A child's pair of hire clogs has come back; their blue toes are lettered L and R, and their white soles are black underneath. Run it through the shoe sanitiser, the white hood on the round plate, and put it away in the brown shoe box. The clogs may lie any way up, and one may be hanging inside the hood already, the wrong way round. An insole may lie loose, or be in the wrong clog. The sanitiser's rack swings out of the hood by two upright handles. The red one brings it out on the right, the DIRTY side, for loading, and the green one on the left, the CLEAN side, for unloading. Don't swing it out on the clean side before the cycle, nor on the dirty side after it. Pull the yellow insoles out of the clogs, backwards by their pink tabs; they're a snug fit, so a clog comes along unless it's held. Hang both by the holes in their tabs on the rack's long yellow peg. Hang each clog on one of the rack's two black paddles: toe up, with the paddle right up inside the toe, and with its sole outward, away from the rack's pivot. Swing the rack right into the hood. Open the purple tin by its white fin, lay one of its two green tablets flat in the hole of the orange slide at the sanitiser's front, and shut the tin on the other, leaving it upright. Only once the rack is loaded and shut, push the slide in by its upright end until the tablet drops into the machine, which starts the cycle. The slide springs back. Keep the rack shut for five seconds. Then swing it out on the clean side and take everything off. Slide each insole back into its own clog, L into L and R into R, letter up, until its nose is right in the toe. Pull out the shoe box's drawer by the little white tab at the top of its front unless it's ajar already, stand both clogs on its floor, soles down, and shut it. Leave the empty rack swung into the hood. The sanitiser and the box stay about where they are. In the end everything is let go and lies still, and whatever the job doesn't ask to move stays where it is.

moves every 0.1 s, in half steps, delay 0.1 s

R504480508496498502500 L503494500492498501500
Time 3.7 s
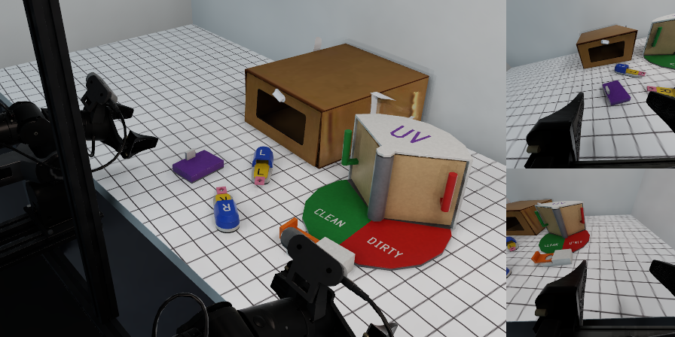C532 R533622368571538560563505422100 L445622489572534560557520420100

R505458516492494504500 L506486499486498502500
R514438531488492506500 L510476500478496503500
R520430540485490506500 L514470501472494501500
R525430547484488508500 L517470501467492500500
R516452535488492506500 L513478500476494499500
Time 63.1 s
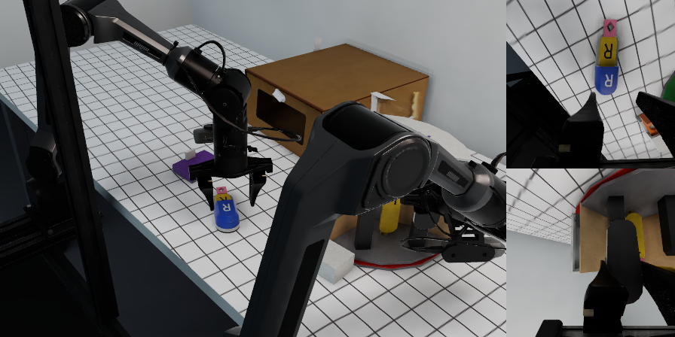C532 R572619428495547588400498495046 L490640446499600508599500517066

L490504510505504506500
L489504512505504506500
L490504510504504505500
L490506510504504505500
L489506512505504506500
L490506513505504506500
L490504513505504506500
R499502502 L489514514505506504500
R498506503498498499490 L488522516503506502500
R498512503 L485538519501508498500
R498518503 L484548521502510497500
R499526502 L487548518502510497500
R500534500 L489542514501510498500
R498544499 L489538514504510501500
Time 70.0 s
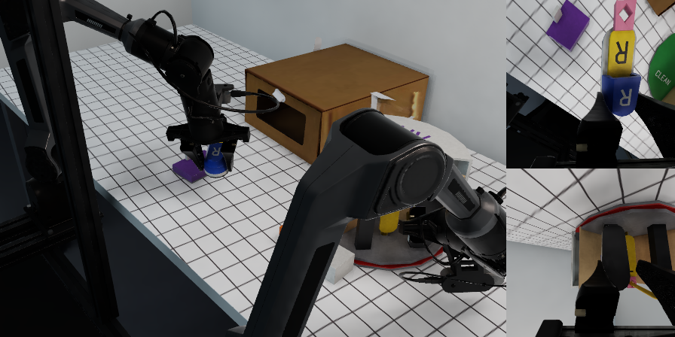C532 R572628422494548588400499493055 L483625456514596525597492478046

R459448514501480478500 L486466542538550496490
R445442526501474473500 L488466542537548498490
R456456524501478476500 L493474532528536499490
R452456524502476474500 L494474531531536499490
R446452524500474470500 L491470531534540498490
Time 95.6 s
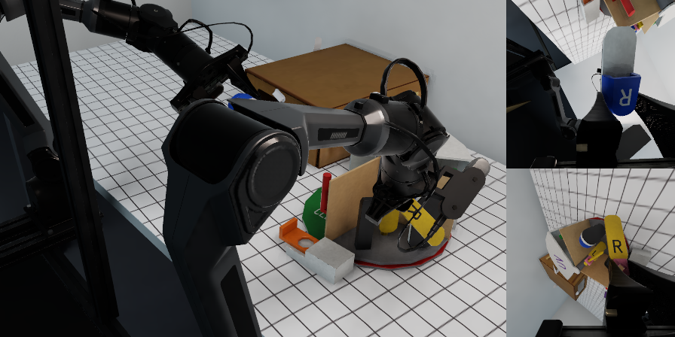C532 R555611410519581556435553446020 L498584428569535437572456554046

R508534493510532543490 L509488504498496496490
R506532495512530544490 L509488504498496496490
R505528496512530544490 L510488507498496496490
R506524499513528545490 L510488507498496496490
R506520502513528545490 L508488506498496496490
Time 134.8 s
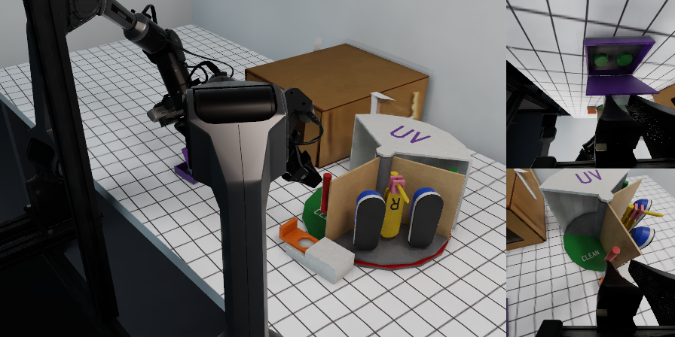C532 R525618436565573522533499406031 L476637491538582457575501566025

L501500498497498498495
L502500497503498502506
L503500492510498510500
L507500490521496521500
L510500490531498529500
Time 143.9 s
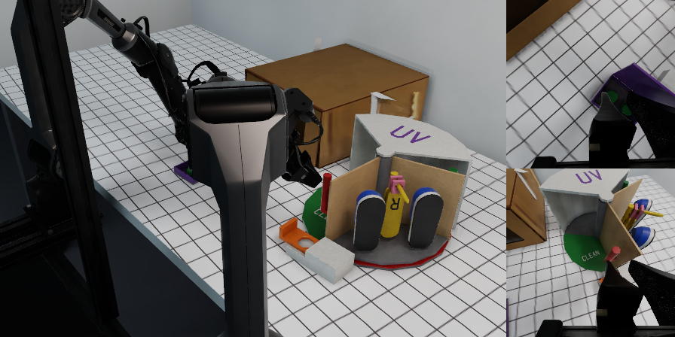C532 R525618436565573522533499406031 L475644500543590494487499401032

L505510496
L506514499
L504516501503498500500
L502518501
L500520500
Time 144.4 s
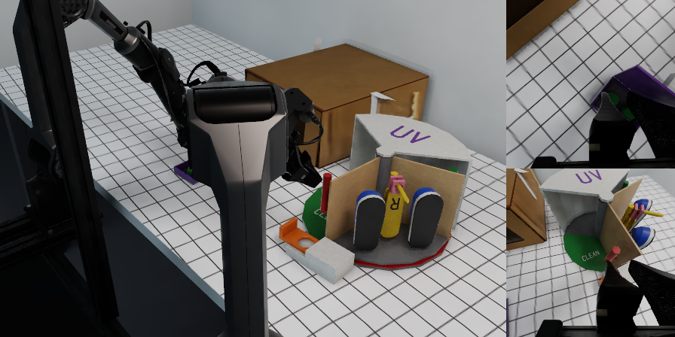C532 R525618436565573522533499406031 L476647499543590496488501401032

L500514500
L500512500
L502514501
L500512500
L500510500
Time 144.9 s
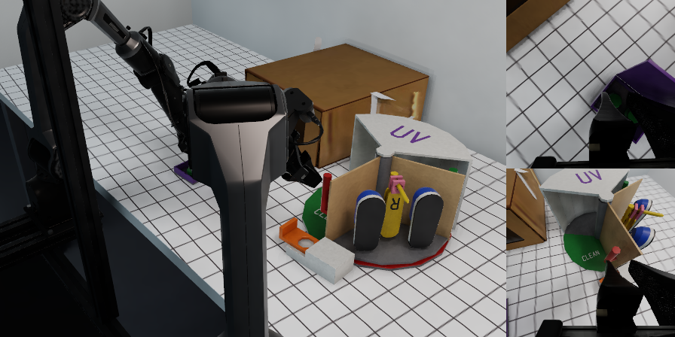C532 R525618436565573522533499406031 L476649499543590496489501401032

L500510500
L500508500
L500508500
L497508500
L496508502
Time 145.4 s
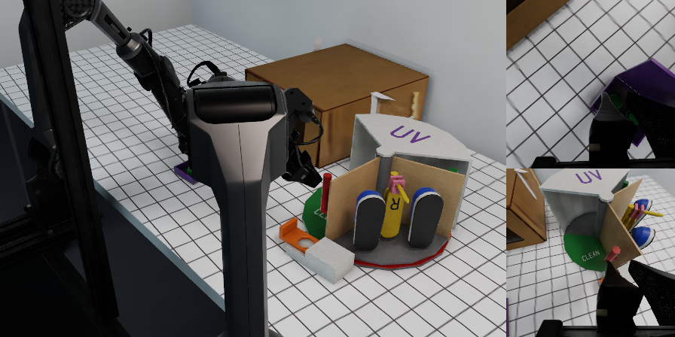C532 R525618436565573522533499406031 L477650499544590496489501401032

L498506503
L496508502
L496506502
L496506502
L496508502
L496508502
L496508502
L496506502
L496506502
L498506503500500503495
L498506503500500503495
L498506503500500503490
L498506503500502503490
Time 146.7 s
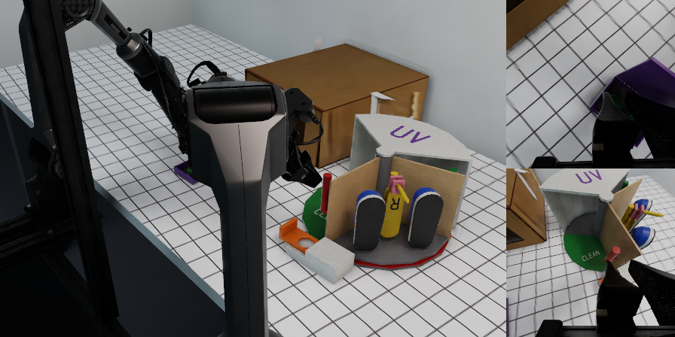C532 R525618436565573522533499406031 L477650499544590496489501401026

L498506503502502501490
L498506503502502501491
L498506503500502503492
L496506502500500503494
L496506502500500503495
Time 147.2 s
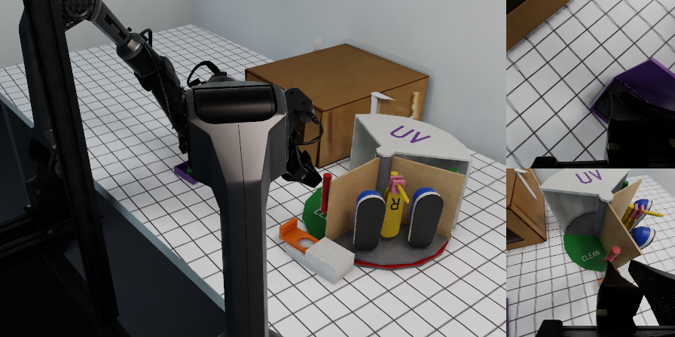C532 R525618436565573522533499406031 L477650499544590496488501401009

L496506502500500503495
L496506502
L496506502
L496506502
L496506502
L498496503500500503505
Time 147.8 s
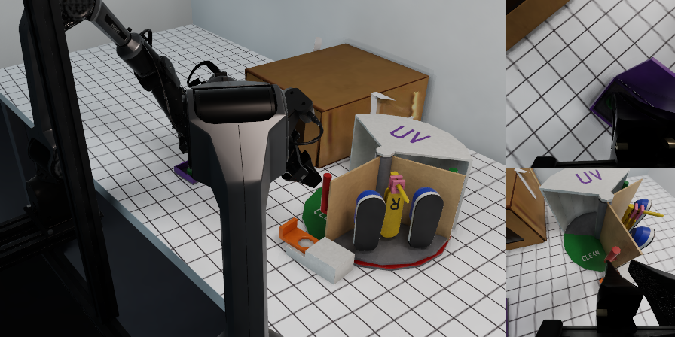C532 R525618436565573522533499406031 L477650499544590496489501401000

L498488503
L499472502
L498456499
L503450500
L506448499
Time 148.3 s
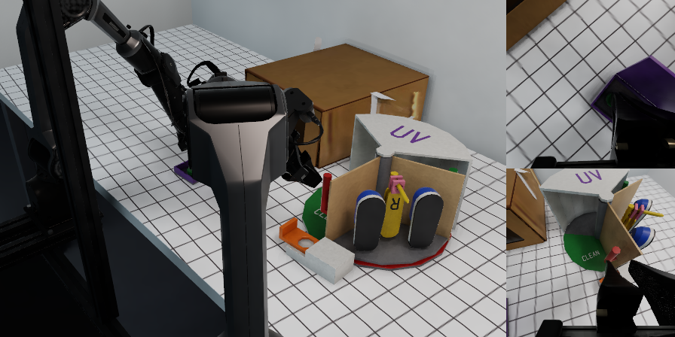C532 R525618436565573522533499406031 L476648499541591497489501401000

L506462499
L504474498
L504480501
L504480501
L504480501
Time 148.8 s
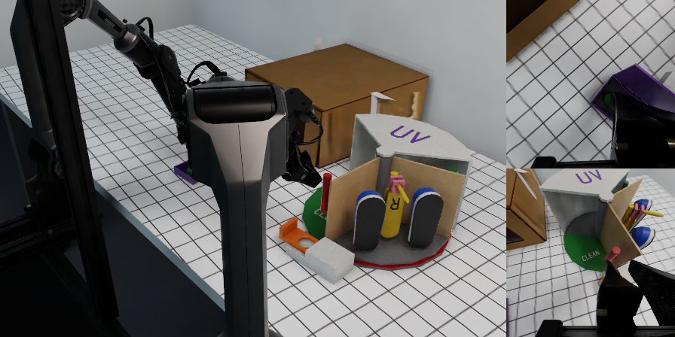C532 R525618436565573522533499406031 L476645499541591496488501401000

L504480501
L506480502
L506480502
L504484501
L503488502
L503488502
L503488502
L504488501
L503490500
L502490501
L503490502
L503490500
L503488500
L503488502
L501490498501506498490
L500490497503512500500
L496492495503522502514
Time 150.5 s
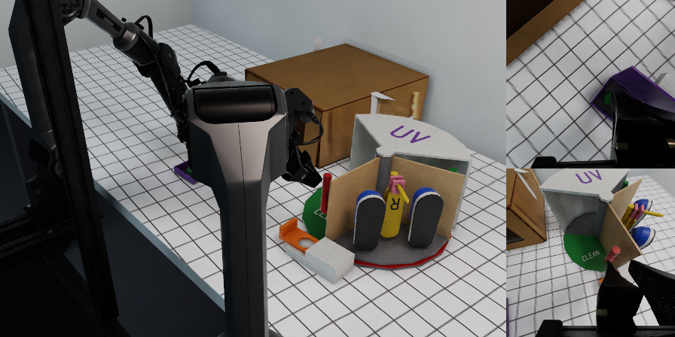C532 R525618436565573522533499406031 L476644499542591496488501401000

L495492494505528506506
L493492492504534508505
L492496491503534510500
L491498488503536510509
L491498488503536510507
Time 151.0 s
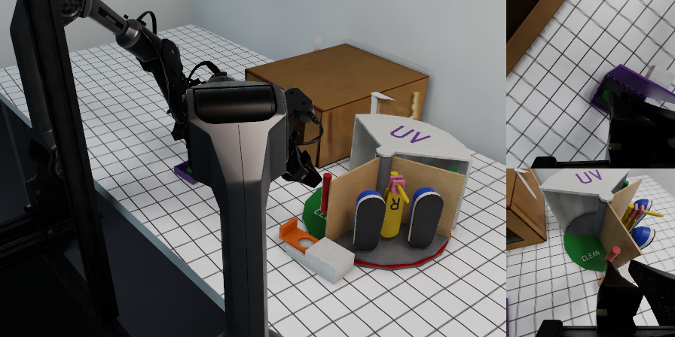C532 R525618436565573522533499406031 L474643498536593491470503405010

L490498487504538511510
L490498487504536511508
L491500486503536510510
L491500486503536510507
L492500487503538510506
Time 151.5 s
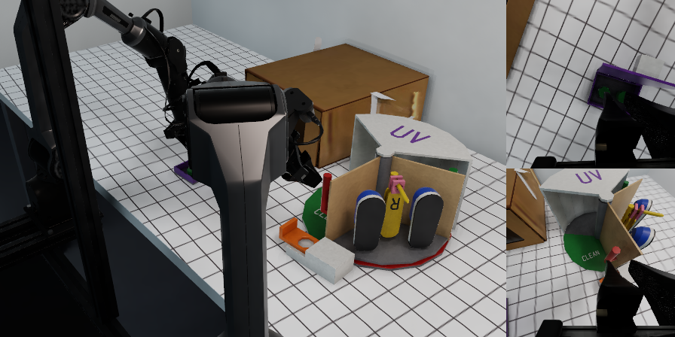C532 R525618436565573522533499406031 L472644497527596487449503414026

L491498488503538510500
L490498487503536510500
L490500487503536510500
L490504487501528508500
L491508488501520506500
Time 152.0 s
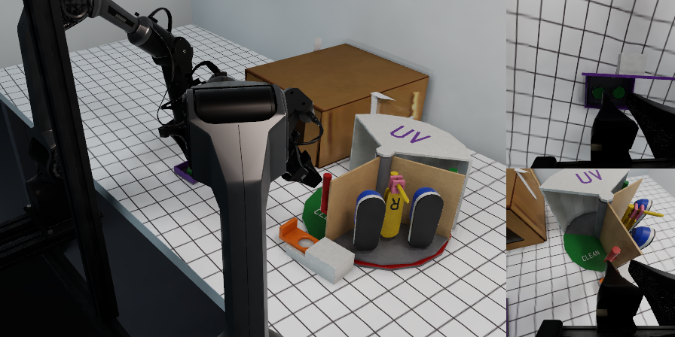C532 R525618436565573522533499406031 L470644495517597485430501428030

L493508490499512504500
L493508490499508502500
L493510490499506502500
L494508491
L498506493
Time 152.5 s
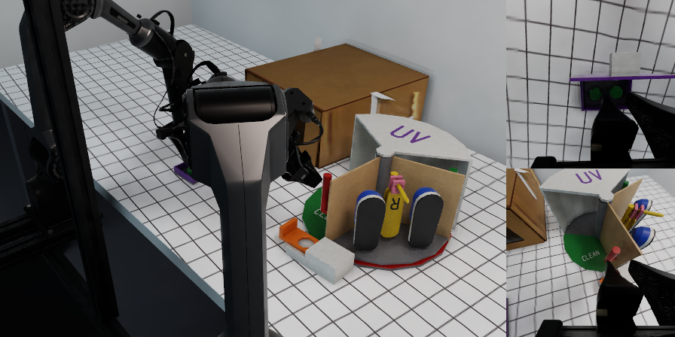C532 R525618436565573522533499406031 L469646494514598484426500432030

L499504494
L499502494
L498502493
L498502493
L498502493
L499502494
L499502494
L499500494
L501500496
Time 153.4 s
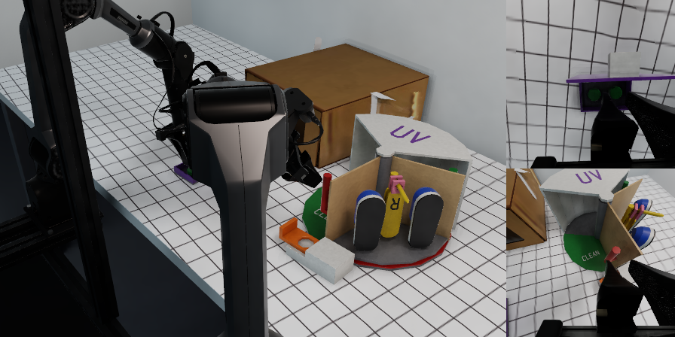C532 R525618436565573522533499406031 L468646494514598484426500433030

L501500496
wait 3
L498502496
L498504496
L498508493
L499510492
L499510492
L499510492
L500510493
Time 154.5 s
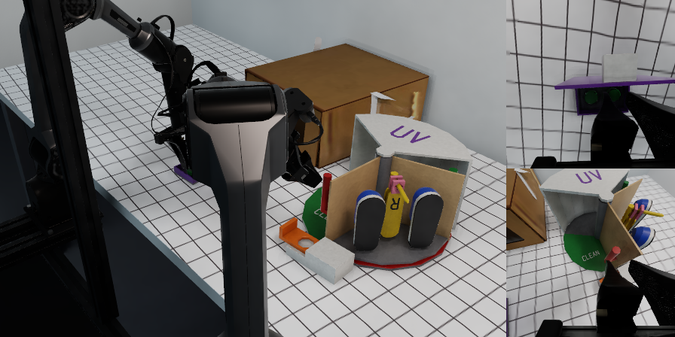C532 R525618436565573522533499406031 L468648493513598484425499434030

L502508494
L504504495
L502502497
L502502497
hold
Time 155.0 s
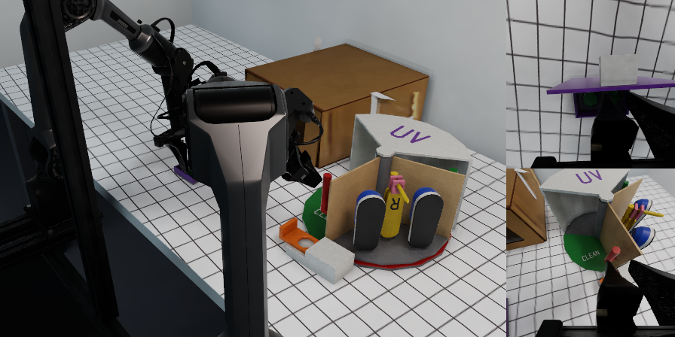C532 R525618436565573522533499406031 L468649492513598484425499434030

hold
hold
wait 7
L502500501
L502502501
L503506502
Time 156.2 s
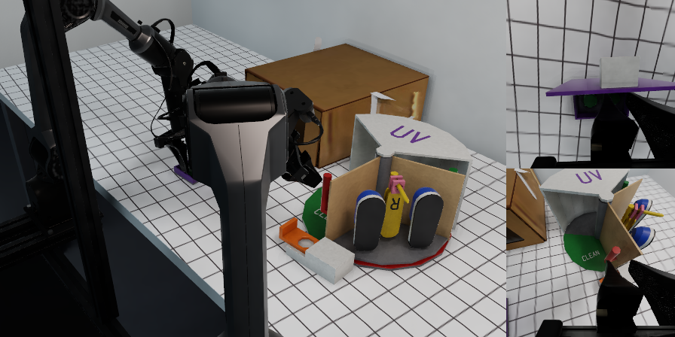C532 R525618436565573522533499406031 L468649492513598484425499434030

L503508502
L503510502
L502510501
L500512500
L500510500
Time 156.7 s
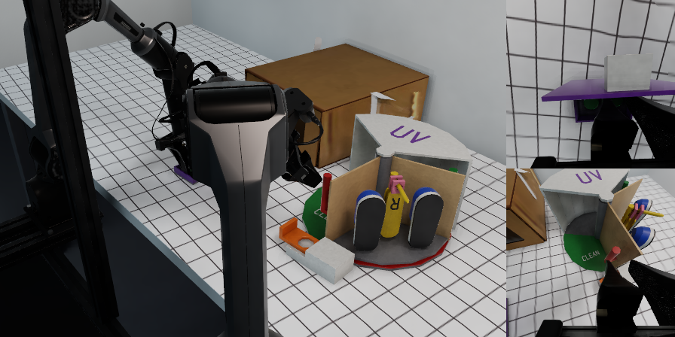C532 R525618436565573522533499406031 L468651492513598484425499434030

L502508501
L502504501
hold
hold
hold
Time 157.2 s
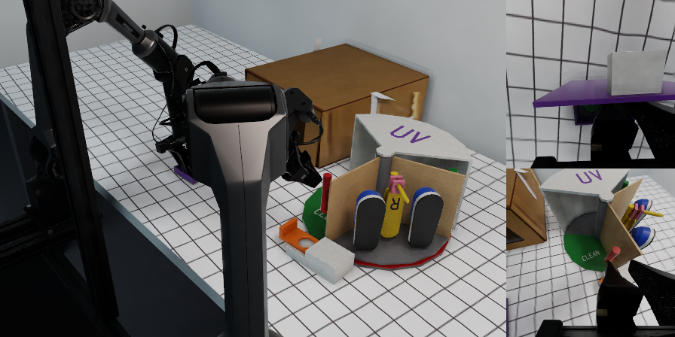C532 R525618436565573522533499406031 L468652492513598484425499434030

L500500500500500500495
L500500500500500500495
L500500500500500500490
L500500500500500500490
L500500500500500500490
L500500500500500500495
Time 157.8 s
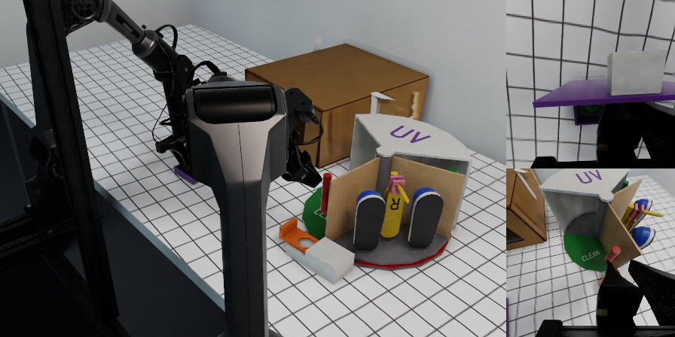C532 R525618436565573522533499406031 L468652492513598484425499434023

L500500500500500500495
L500490500500500500495
L500482500500500500505
L500464500
L500446500
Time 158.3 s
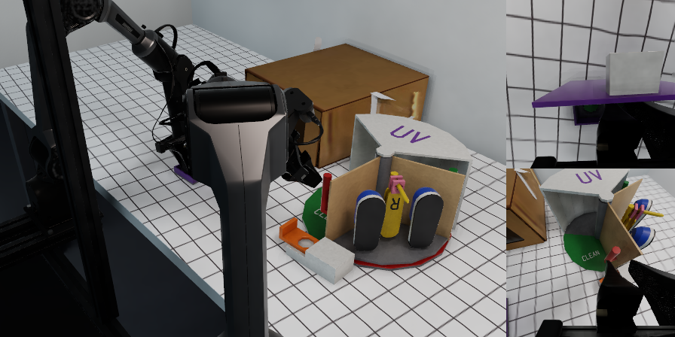C532 R525618436565573522533499406031 L468652492513598483425499434023

L502428504
L499418504
L498424503
L496436502
L495460504
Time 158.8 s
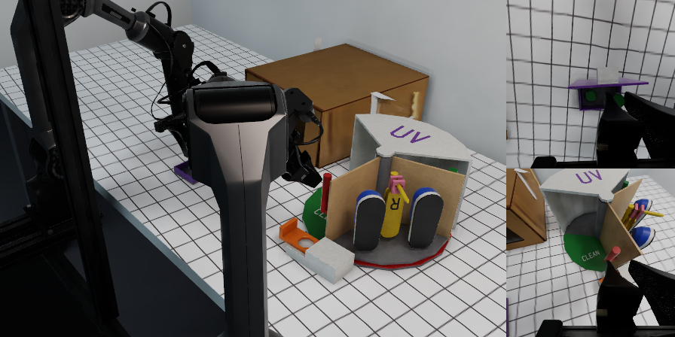C532 R525618436565573522533499406031 L469639491514597483425499434023

L496476505
L496486505
L498488506
L498488506
L498488506
L498488506
L498488506
L498488506
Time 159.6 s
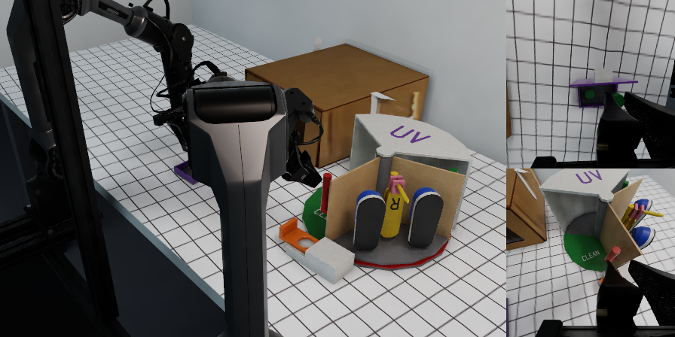C532 R525618436565573522533499406031 L469636491513598482425498434023

L499492504
L500496503
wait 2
R504504501
R509506502
R516514505
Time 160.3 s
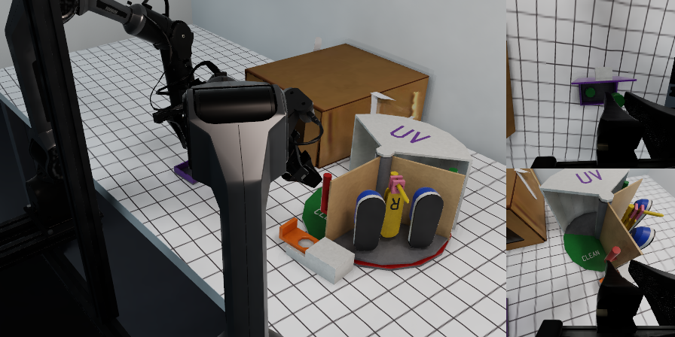C532 R525618436565573522533499406031 L469635491513598483425499434023

R524520508
R530524507
R529528505
R528528503
R528528503
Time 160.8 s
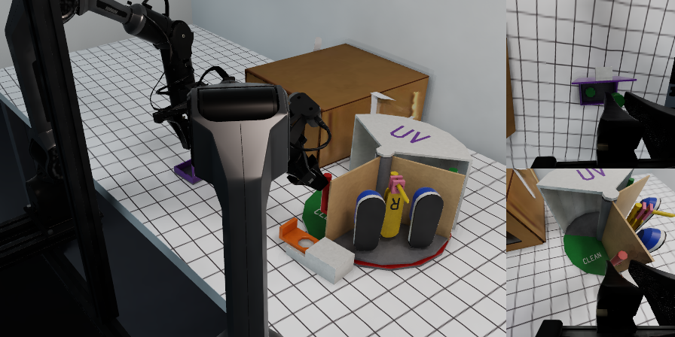C532 R528621439565573523534499406031 L469635491513598483425499434023

R522522501
R518518499
R514512498
R510508497
R508506496498502499495
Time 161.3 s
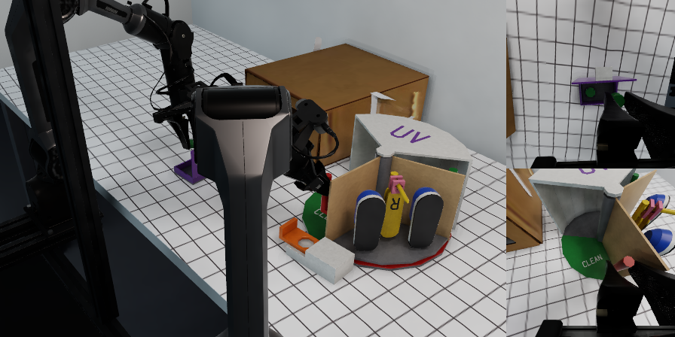C532 R531624439565573523534499406031 L469635492513598483425499434023

R506506495498502499495
R506504495498502499492
R506504495498502499492
R506504495498502499492
R506504495498502499492
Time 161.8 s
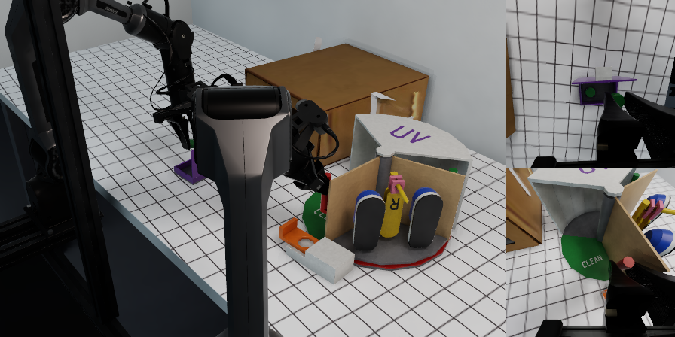C532 R531625439565573523534499406019 L469635492513598483425499434023

R505504496498502499493
R505504496498502499494
R505504496498500499495
R505504496498500499495
R505504496498502499506
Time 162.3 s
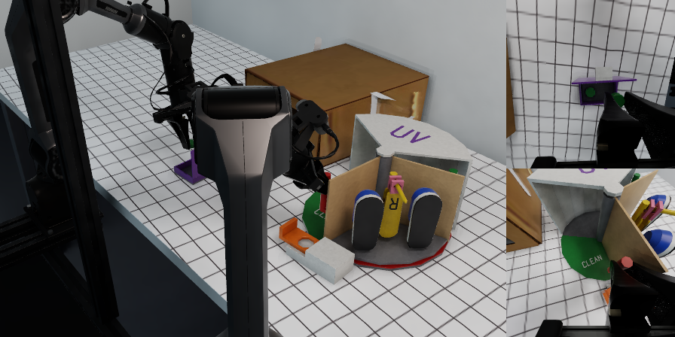C532 R531625439565573523534499406015 L469635492513598483425499434023

R505504496
R505504496
R505504496
R505504496
R505504496
R505502496
R505502496
R511502483498498499500
R519502469
R536502447498494499500 L508482493505502494500
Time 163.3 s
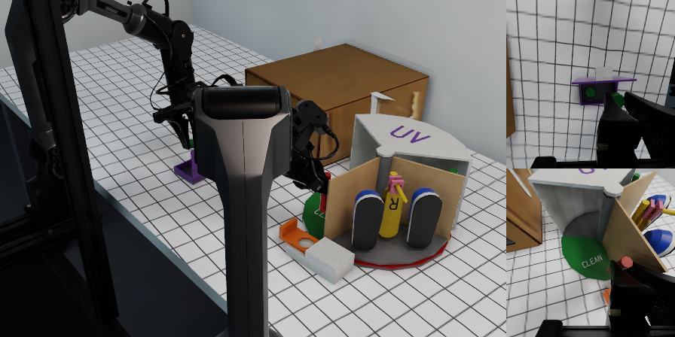C532 R532625439565572524535500406015 L469635492513598483425499434023

R552502429497494500500 L517466485508504489500
R561502426496496502500 L525448471512506481500
R566502432496496502500 L530440460513506477500
R561500446497494500500 L531436456511506476500
R559498459497490500500 L532440449507504478500
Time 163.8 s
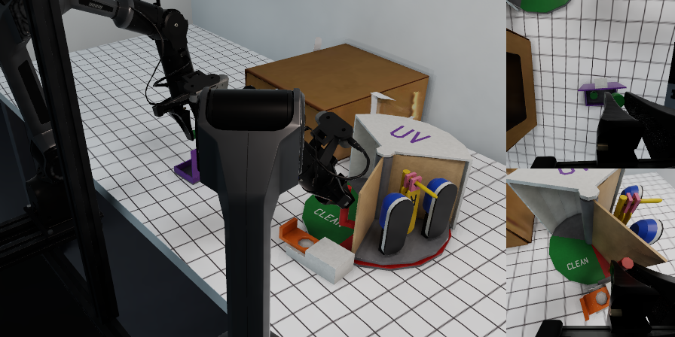C532 R540625429562573529542500409014 L472626487522597490423511438023

R565498461498490499500 L532444439503502477500
R566498462498490499500 L532444434501502478500
R567498471498488499500 L535458428494500485500
R567496478498486499500 L540472425488496493500
R562496482497484500500 L540480425486494499500
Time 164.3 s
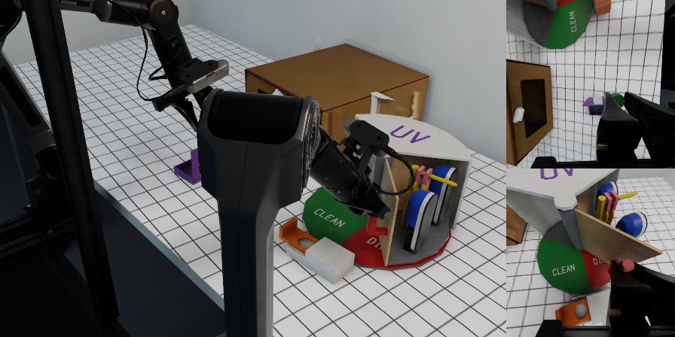C532 R552625423559573534550500413015 L478616474533594491422522441023

R556496490499482502500 L546498427484490508500
R550496493500482500500 L549518432482488517500
R549496495500484500500 L552530439484486521500
R547496498500488500500 L554538446489486522500
R543496500498490499500 L559542449493486522500
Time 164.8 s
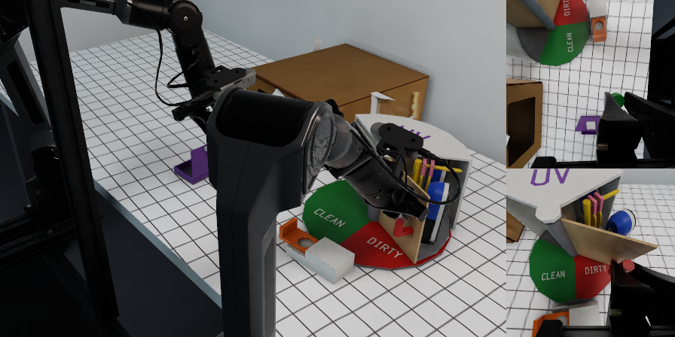C532 R562625423554574541561500421015 L488616460527595483425510434023

R540494500500490500500 L560544450494486521500
R536494502500490500500 L562542452497486518500
R536496502498490499500 L562542452498486516500
R536496502498492499500 L562540452500486513500
R526496499 L541528469501490508500
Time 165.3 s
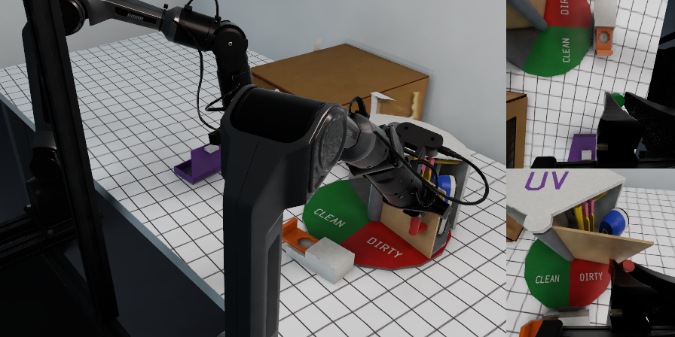C532 R568625424550574545567500426014 L501625449516597482431498428023

R524496501500494500500 L541526466501490506500
R528496503500494500500 L549526459500490503500
R534496505500492500500 L560530450500488503500
R534496508502490501500 L564528443500490500500
R533496510503490500500 L563524440500490497500
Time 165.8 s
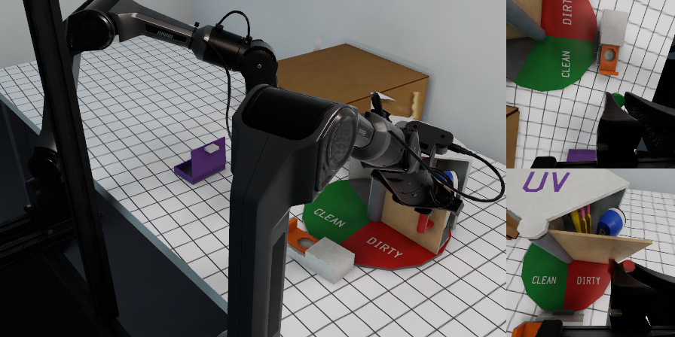C532 R572625426546575547572499430015 L511630441513598484436496423023

R533498510501490498500 L562522439501490496500
R537498518503486500500 L558520441499490494500
R543496526503482500500 L554520443500490493500
R534498518503488500500 L535514464499494494500
R533498525503484500500 L522520481
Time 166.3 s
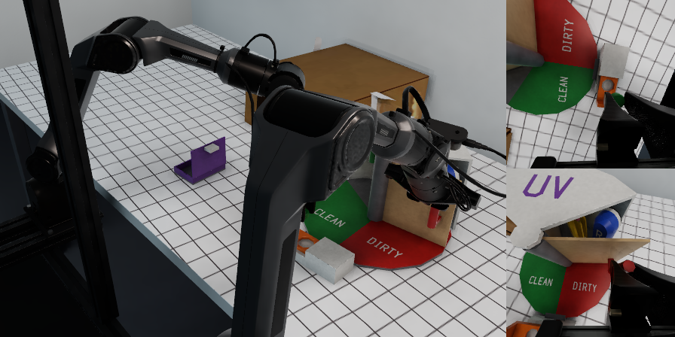C532 R577625429540576552579500439015 L522635428516598485441498419023

R536498532503482500500 L513526492
R536498535501480498500 L511530498
R530498533504482498500 L508528499
R524498531504484498500 L503526500
R521498529504486498500 L503522500
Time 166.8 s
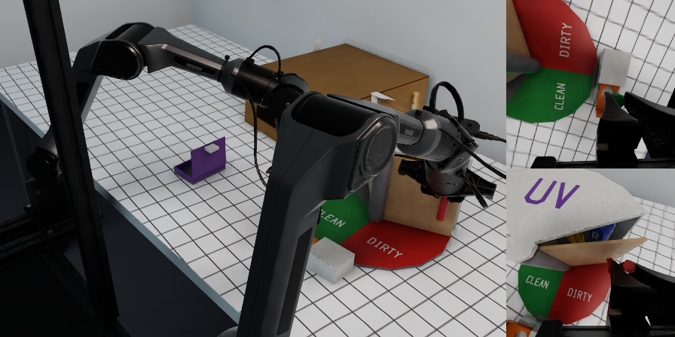C532 R582626434532576556587500451015 L524638427518597486442498419023

R518498526504490498500 L503520500
R515498524504490498500 L504518498
R513498520504494498500 L504516498
R511500518503494500500 L501514498
R511500521503494500500 L501512498
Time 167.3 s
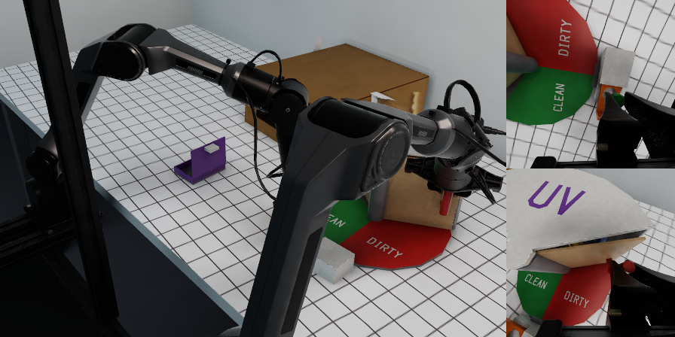C532 R584626438527576559591500459015 L524640427518597486442499419023

R510498520506494499500 L501510498
R509498514 L502508497
R507500510 L502508497
R506500509 L501508498
R505500506 L503508500
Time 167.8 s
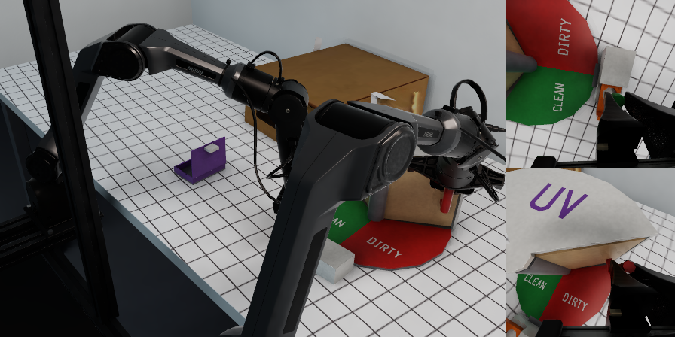C532 R585626440524576560593500463015 L524640427518597486442498419023

R505500506 L503508500
R505500506 L502508497
R505500506 L502508497
R505500506 L502508497
R505500506 L503508500
R504500505 L503508500
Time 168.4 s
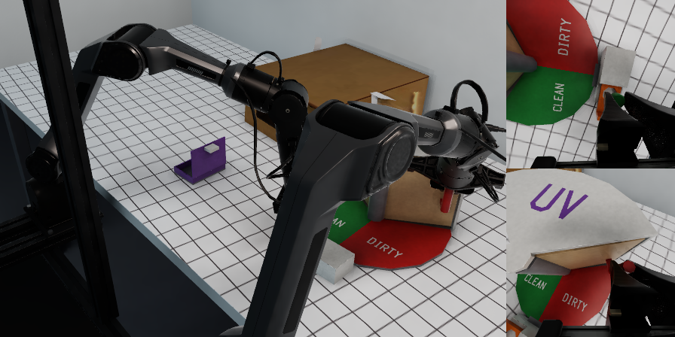C532 R585626440524576561593500463015 L524640427518597486442499419023

R504500505 L501508498
R504500505 L501508498
R504500505 L501508498
R504500505 L501506498
R504500505 L500504497
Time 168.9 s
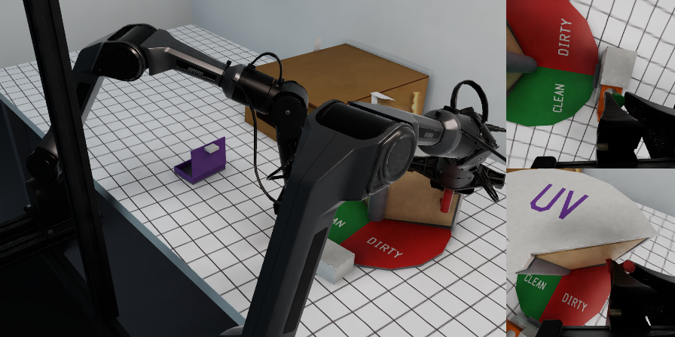C532 R585626440524576561593500463015 L524641427518597486442499419023

R504500505
R503500502
hold
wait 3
R502500501500502500515 L500502500500500500490
R502500501500502500515 L500504500
